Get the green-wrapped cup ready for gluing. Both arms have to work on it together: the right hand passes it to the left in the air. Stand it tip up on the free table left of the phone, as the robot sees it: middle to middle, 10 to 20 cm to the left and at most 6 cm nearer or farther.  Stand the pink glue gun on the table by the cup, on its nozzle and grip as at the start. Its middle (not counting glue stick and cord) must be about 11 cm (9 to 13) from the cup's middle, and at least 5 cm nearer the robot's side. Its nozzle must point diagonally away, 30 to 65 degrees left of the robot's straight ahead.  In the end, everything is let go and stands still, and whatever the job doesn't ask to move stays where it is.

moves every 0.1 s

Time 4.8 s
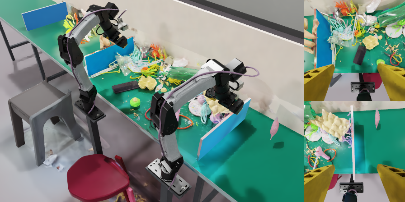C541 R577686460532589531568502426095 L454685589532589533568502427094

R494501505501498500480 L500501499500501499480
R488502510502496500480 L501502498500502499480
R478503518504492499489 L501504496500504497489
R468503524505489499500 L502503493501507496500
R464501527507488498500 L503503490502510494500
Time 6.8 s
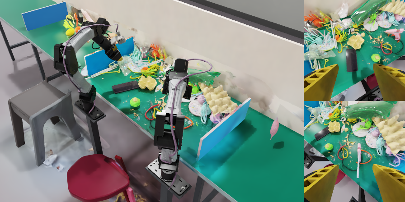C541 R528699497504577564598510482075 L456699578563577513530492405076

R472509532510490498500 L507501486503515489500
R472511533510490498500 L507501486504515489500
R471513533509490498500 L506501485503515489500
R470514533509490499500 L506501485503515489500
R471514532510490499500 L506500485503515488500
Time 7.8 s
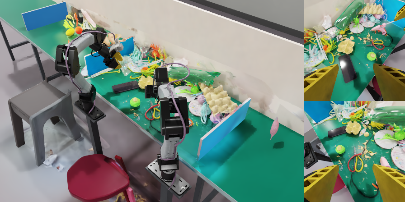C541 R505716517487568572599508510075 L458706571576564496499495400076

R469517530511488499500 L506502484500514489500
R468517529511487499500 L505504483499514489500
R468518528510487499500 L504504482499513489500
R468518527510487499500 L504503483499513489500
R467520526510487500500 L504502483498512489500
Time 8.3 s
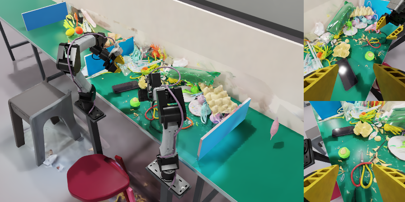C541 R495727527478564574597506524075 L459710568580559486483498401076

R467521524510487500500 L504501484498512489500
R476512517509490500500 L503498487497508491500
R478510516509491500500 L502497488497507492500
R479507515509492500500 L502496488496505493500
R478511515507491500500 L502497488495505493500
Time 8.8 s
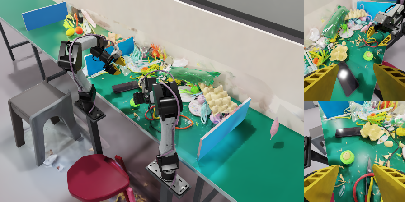C541 R488735533472560575594503533075 L460712566581555479474502404076

R482508510505493500500 L501496489495503494500
R484504510506493500500 L501495490495503494500
R485499511507494501500 L501495490495502494500
R484501511506494501500 L502495490494502495500
R484502510505494500500 L502495490493502495500
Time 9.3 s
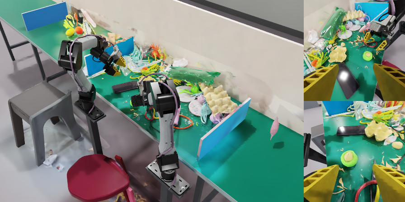C541 R485741535469559575593502537075 L460713565581554477470503405076

R485500509505494500500 L502495491493502495500
R487495509505495501500 L501494491493501495500
R488495509505495501500 L501494491494501495500
R487496510505495501500 L501494491494501495500
R487498509505495500500 L501496492495501496500
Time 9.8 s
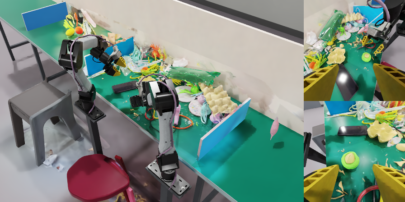C541 R483742537467558575592502540075 L460712564582551474469502405076

R488498507504496500500 L501497494496501497500
R489496506504496500500 L500498497
R491494506504497501500
R492494506504497501500
R492494505503497501500
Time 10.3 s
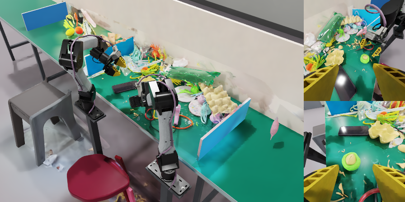C541 R482743538466557575591501541075 L460712562583548472468500405075

R492495504503497500500
R493496504503497500500
R495497502
R498499501
hold
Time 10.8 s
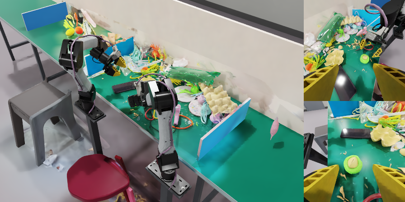C541 R480742539464555575590500543075 L460712562583548472468499405075

hold
hold
hold
R499505501
R498510502
R495518504
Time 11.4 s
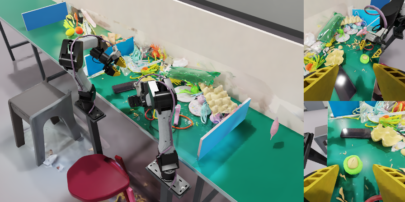C541 R480743539463554575590500543075 L460712562583548472468499405075

R493523505
R492521506
R494517507
R497509507502502501495
R499504507502503501495
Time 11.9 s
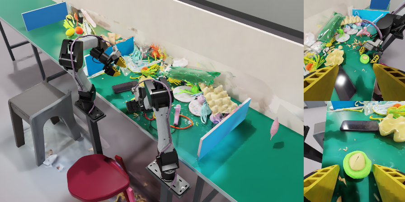C541 R476753540462556574589501545072 L460712562583548472468499405075

R501500505502503501490
R501499504501503501490
R502499503500503501490
R502500502500503501490
R502501501499503500490
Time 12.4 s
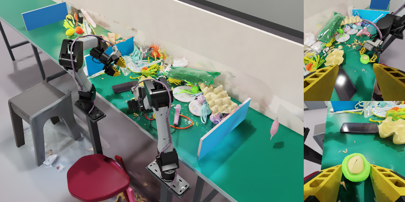C541 R476752541462554575589500545055 L460712562583548472468499405075

R503502500499503500490
R502502500499502500490
R502502500499502500490
R501502499499501500495
R501502499499500500495
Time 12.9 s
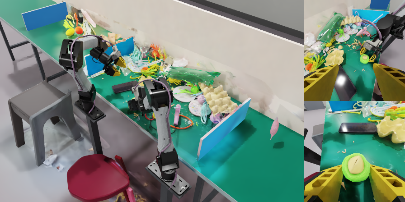C541 R476752542463554576590501543052 L460712562583548472468499405075

R501489499499499500495 L502502499
R501476500500498500505 L504504497500502500500
R503462501500492500500 L507509493500504500500
R505448502501486500500 L509513490499505500500
R504448503502485500500 L509514489498505500500
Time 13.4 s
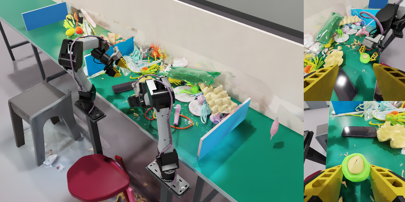C541 R477744543459555573588501548052 L461713561582548469465500406075

R506456502501480500500 L510517488498505499500
R504469497499474499500 L512518487499506499500
R504475494497469499500 L514520485498507498500
R504476493498469499500 L514518487499507498500
R500485489498474500500 L511515491499505498500
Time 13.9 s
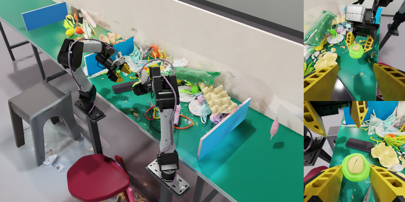C541 R481728549443552564574498568052 L466719556579547461456500410075

R497496485496476500500 L510512492499504498500
R497503483494479500500 L509511492499503498500
R498500487495481500500 L508510492499503499500
R500497489496485501500 L506509493498502499500
R502496490497488501500 L506508494498502499500
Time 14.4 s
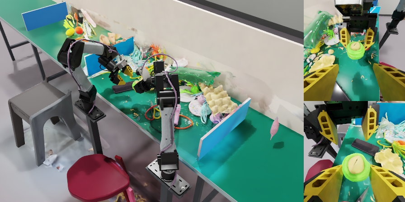C541 R481726548432554550559499581052 L468722554578547459453501412075

R501498489497489501500 L506509493498503499500
R500499490497490501500 L506509492498503499500
R501499491497492502500 L505508492498503499500
R501500491497494502500 L504507493
R501501491497495502500 L503506494
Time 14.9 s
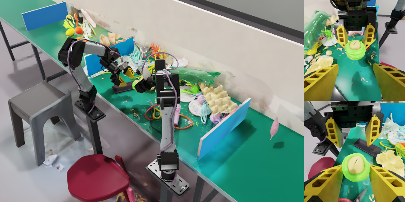C541 R481725547430555545554499584052 L470724553577546456451501413075

R501501492498496502500 L502505494
R501500493498497502500 L501504494
R501499495499498502500 L501504495
R500499496 L500503495
R499499498 L500503494
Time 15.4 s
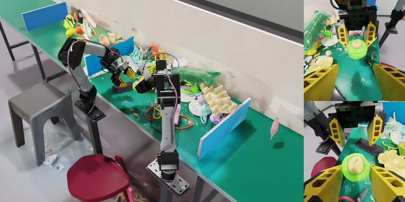C541 R481725546428554543552502586052 L470725553577545456450500413075

L500503495
L500502497
hold
hold
hold
